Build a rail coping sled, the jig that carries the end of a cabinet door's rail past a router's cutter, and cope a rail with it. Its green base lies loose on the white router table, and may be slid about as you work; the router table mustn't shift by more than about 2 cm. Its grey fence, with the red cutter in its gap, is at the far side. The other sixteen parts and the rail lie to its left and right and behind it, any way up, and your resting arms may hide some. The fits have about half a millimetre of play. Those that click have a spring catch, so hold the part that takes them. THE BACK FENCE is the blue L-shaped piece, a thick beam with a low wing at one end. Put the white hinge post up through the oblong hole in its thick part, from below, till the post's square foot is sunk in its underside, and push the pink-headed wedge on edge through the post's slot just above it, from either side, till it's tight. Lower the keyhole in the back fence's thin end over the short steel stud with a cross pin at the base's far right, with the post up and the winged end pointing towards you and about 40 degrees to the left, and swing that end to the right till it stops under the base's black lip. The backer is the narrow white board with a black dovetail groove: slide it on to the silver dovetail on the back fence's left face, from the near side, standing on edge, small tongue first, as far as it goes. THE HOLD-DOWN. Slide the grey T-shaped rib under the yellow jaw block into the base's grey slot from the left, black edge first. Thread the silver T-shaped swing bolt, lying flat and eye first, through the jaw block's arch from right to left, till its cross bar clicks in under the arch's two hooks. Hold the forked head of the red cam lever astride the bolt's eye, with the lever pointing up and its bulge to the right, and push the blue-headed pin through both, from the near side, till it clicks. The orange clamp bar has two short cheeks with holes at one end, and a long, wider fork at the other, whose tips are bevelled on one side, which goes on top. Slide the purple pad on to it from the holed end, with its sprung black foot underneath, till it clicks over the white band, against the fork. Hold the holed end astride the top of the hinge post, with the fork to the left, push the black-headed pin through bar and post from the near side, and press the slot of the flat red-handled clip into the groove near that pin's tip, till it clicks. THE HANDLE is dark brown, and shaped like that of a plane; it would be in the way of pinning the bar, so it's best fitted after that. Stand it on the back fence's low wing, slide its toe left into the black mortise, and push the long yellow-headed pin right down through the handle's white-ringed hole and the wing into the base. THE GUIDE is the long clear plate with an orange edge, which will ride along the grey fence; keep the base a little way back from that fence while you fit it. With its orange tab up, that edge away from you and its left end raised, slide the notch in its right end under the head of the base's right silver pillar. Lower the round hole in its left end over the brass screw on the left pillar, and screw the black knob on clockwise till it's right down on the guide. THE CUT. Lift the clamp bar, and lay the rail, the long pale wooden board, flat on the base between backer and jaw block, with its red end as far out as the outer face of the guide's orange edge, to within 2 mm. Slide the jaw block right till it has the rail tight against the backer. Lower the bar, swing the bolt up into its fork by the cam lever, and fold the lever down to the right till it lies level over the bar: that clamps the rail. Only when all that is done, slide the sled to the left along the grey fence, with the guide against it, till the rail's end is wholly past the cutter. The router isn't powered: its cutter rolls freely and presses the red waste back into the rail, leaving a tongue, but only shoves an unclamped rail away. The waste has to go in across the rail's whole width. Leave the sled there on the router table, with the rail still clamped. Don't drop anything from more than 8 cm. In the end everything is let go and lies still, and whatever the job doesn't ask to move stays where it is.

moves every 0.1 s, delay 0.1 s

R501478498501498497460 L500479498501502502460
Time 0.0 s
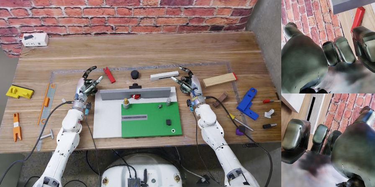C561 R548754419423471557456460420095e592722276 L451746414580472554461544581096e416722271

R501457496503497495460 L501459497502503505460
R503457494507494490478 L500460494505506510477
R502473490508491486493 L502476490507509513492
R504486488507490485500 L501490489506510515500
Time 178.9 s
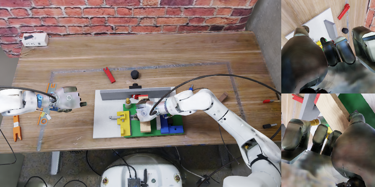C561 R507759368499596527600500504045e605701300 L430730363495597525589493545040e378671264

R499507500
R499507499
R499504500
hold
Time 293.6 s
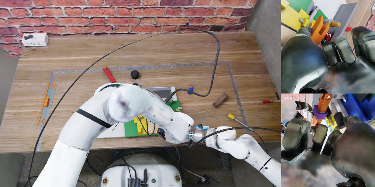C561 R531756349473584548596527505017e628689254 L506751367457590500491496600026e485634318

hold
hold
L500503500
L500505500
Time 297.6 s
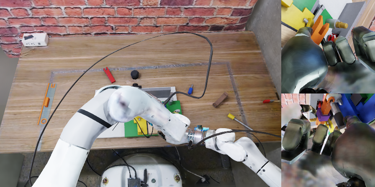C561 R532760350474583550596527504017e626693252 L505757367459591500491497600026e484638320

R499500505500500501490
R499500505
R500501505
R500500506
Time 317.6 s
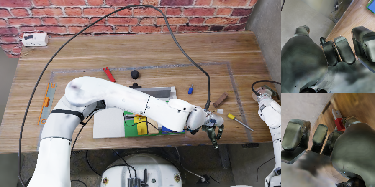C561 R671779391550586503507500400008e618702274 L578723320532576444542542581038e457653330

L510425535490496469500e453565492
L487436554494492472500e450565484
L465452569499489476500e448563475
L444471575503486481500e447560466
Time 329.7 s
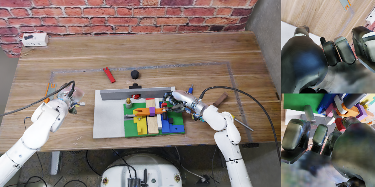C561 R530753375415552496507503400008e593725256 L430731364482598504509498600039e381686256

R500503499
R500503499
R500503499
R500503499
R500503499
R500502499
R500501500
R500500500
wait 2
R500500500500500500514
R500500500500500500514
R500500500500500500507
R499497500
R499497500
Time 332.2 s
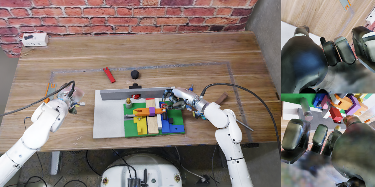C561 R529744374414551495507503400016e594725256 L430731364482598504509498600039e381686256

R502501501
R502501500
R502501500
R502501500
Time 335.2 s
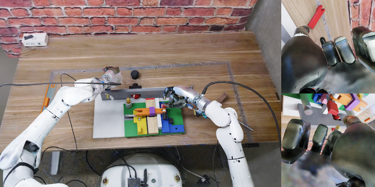C561 R530742375415552496507503400016e594725256 L464753411468582548581498558039e402696297

L512524520501508504500
L507514512500505502500
L502512509
L497513510
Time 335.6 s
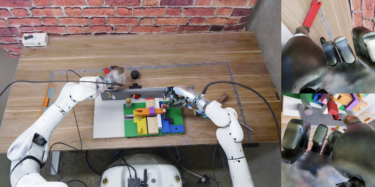C561 R530742375415552496507503400016e594725256 L467761417469580552586500550039e407696303

L496514509
L498511508
L499508507
L499506506
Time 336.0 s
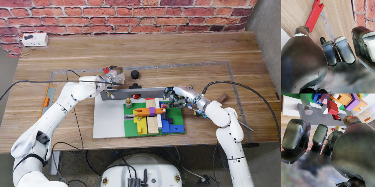C561 R530742375415552496507503400016e594725256 L465766421469580552586500550039e409696304

L500506505
L499505505
L500505504
L499505505
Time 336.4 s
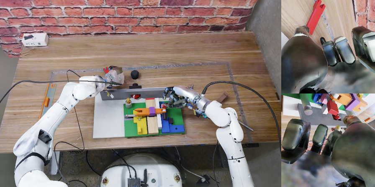C561 R530742375415552496507503400016e594725256 L464768422469580552586500550039e411696305

L501503503
hold
L502499501
hold
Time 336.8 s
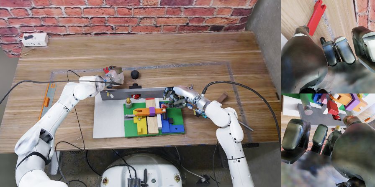C561 R530742375415552496507503400016e594725256 L464769423469580552586500550039e412696306

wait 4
L499502501
L498505503
L498506504
L498506504
L498506504
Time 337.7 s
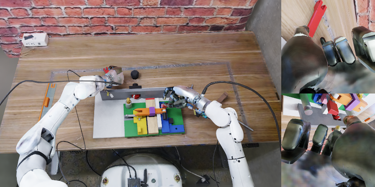C561 R530742375415552496507503400016e594725256 L463771425469580552586500550039e413696307

L498506504
L498506504
L498506504
L498506504
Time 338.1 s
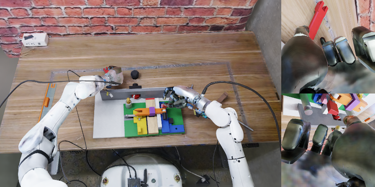C561 R530742375415552496507503400016e594725256 L463773426469580552586500550039e414696308

L499504502
L499504503
L498505504
L498506504
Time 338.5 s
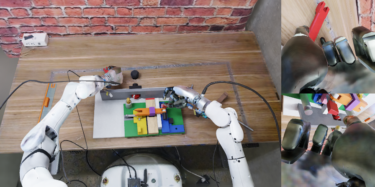C561 R530742375415552496507503400016e594725256 L462775428469580552586500550039e416696309

L498506504500501500500
L499504502
L498504502
L498505503
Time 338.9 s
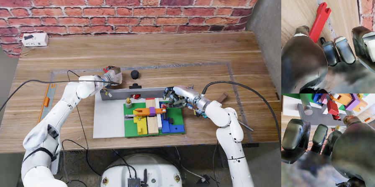C561 R530742375415552496507503400016e594725256 L461777429470580552587500550039e417696310

L498504503
L499503502
L500502502
L500502501
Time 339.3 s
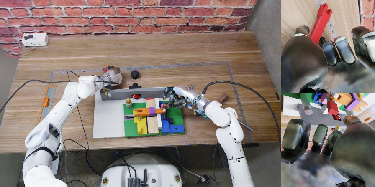C561 R530742375415552496507503400016e594725256 L460779430470580552587500550039e419696311

L499502501
L499502501
L500500500
L500500500
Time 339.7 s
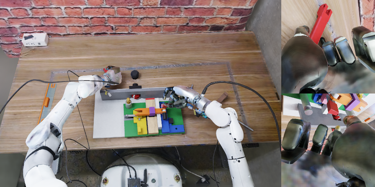C561 R530742375415552496507503400016e594725256 L460779430470580553587500550039e419696311

hold
hold
L500501499500500500460
L500501499500500500460
L500501499500500500483
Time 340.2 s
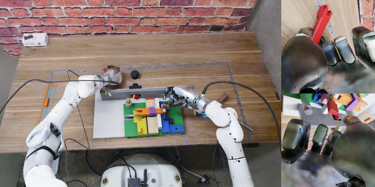C561 R530742375415552496507503400016e594725256 L460779431470579553587500550020e420696311

L500501499500500500484
L500501499500500500484
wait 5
L499493500
L499486500
L500479501
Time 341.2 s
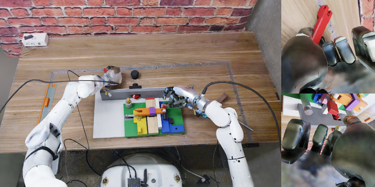C561 R530742375415552496507503400016e594725256 L460778430470580552587501550019e419696311

L502476503
L502475504
L501475504
L492463494502495498490
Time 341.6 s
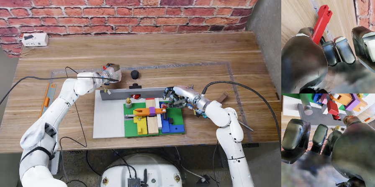C561 R530742375415552496507503400016e594725256 L460771429470580552587501550019e414694309

L483451484504491497490
L477449477505489498490
L476454472504488498490
L478467472504489498490
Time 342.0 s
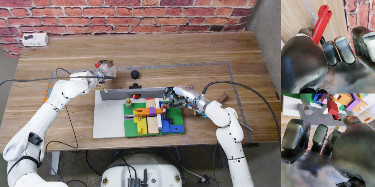C561 R530742375415552496507503400016e594725256 L453755422464579550579497561019e403694300

L478479474503490498490
L478488473502491498490
L486492484502494499490
L486496483502494500490
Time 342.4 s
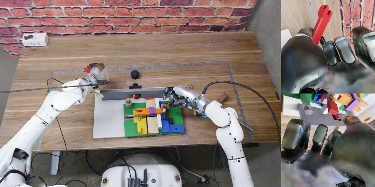C561 R530742375415552496507503400016e594725256 L444747411459578547569493572019e394694288

L483498476501492499490
L479500471501490499490
L486500481501494500490
L489505480501495500490
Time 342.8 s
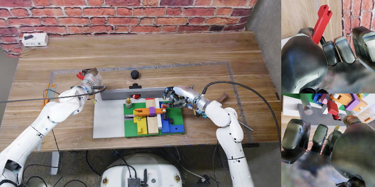C561 R530742375415552496507503400016e594725256 L438747402454577543561492579019e389694279

L485507476501493499490
L481511470500492499490
L488508479500494500490
L491512481500495500490
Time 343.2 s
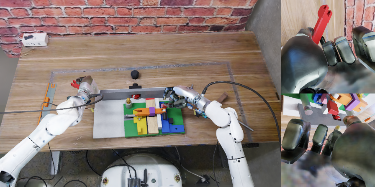C561 R530742375415552496507503400016e594725256 L431750393450577539553491584019e386693271

L490516478501494499490
L487522473500493499490
L493516481499496500490
L495518483499497500490
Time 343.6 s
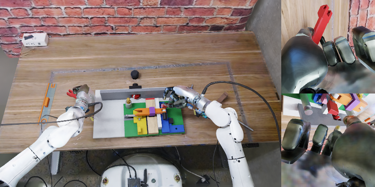C561 R530742375415552496507503400016e594725256 L427756384448577535545491589019e385693265

L493521482500496499490
L493528478499496499490e503511482
L496521484499497500490e504510486
L497517487499497499490
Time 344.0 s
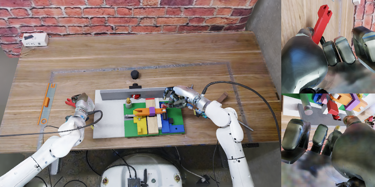C561 R530742375415552496507503400016e594725256 L425765377446578532541491591019e385695260

L496513490500497499490
L497514489500497499490
L498512491
L498510493
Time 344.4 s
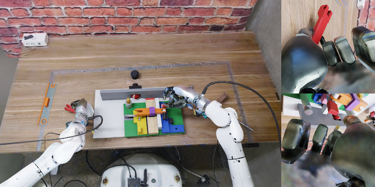C561 R530742375415552496507503400016e594725256 L423770372445578530538491592019e386697256

L498507495500498500490
L498505496
L500505497
L499506497500499499490
